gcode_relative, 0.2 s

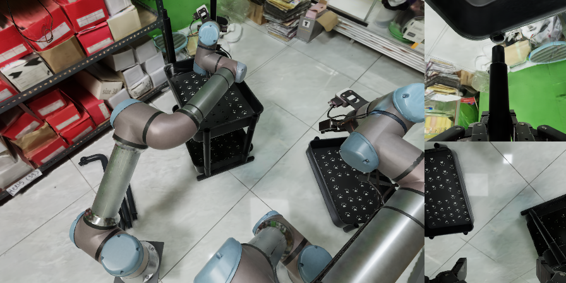R 375 -359 599, 45 1 -89, -2 100 0, 88. L 991 71 572, 90 -1 -43, 1 100 0, 27. Camera -97 14 1209, 55 3 -83, 6 -100 0

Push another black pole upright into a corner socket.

T2 G91 G1 X-0.2 Y-0.5 Z-5.2 A0.0 B0.0 C0.0 S0.0
